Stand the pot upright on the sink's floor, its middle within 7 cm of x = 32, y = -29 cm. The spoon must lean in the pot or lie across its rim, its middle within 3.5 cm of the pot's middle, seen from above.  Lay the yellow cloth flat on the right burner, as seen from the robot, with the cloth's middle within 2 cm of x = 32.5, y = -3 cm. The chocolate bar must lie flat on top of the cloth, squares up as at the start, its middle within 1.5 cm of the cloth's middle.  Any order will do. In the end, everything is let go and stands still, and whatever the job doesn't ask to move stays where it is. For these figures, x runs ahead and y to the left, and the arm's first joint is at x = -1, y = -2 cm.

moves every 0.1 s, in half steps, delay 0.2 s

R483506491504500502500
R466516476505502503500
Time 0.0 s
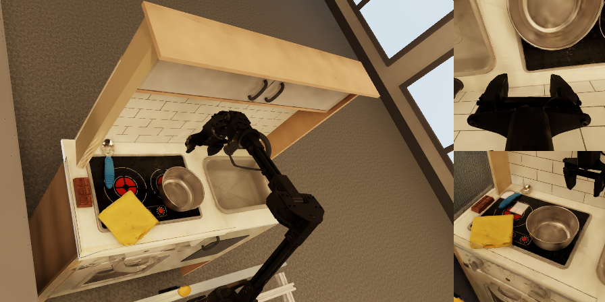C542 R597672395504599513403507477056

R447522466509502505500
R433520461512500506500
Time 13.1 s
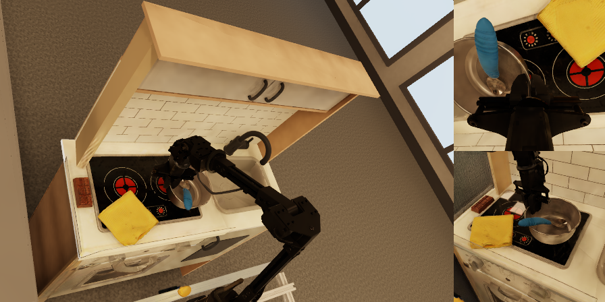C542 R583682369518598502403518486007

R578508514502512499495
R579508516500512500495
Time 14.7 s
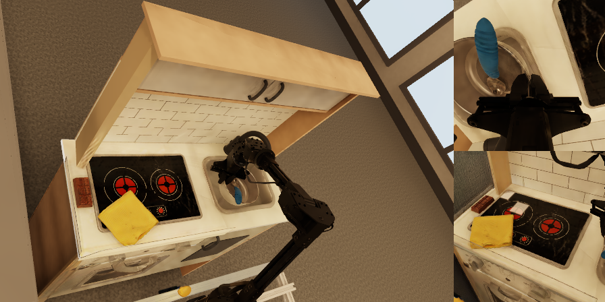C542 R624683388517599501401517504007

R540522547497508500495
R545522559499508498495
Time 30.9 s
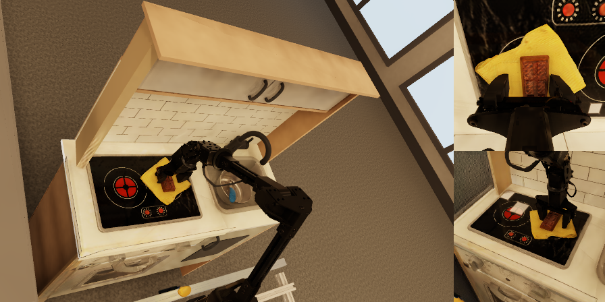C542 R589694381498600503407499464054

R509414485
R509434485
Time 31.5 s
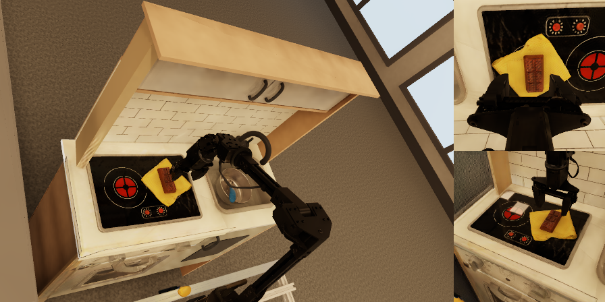C542 R591679376498600501407499464054

R504496499
R503498497
hold
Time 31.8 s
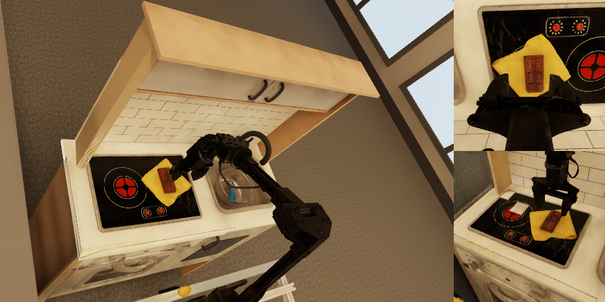C542 R591679376499600501407499464054

hold
hold
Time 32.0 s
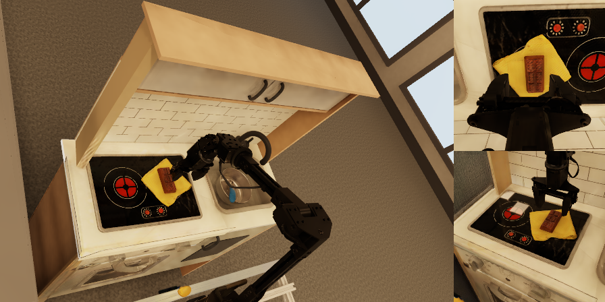C542 R591679376499600501407499464054

hold
hold
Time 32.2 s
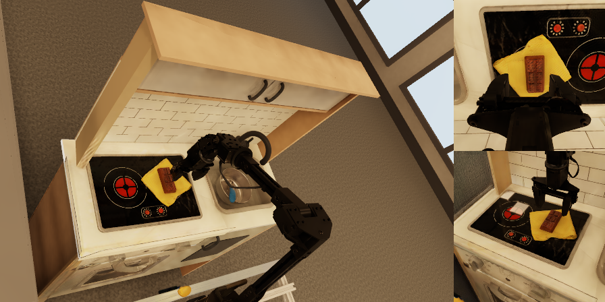C542 R591679376499600501407500464054

hold
hold
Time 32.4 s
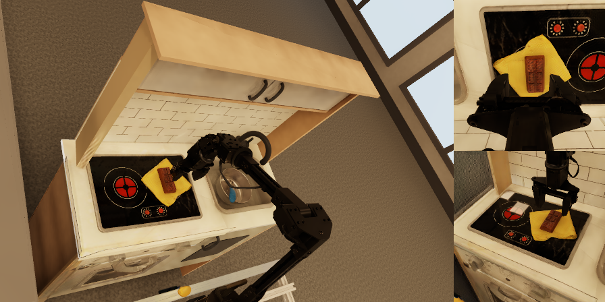C542 R591679376499600501407500464054

hold
hold
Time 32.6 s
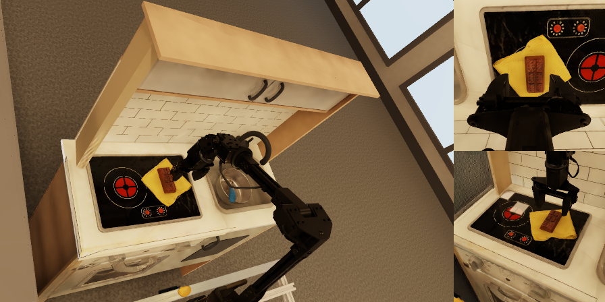C542 R591679376499600501407500464054

hold
hold
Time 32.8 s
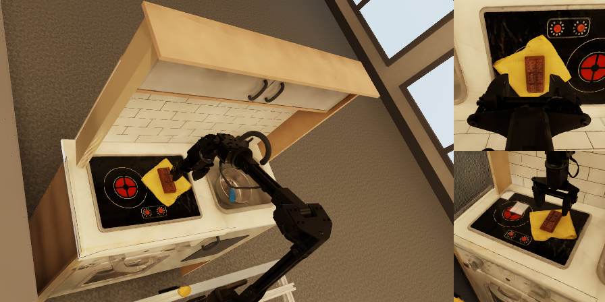C542 R591679376499600501407500464054

hold
hold
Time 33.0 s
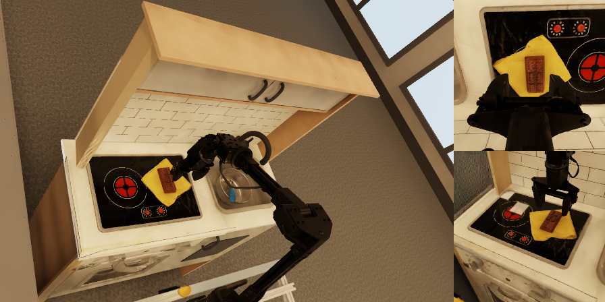C542 R591679376499600501407500464054

done
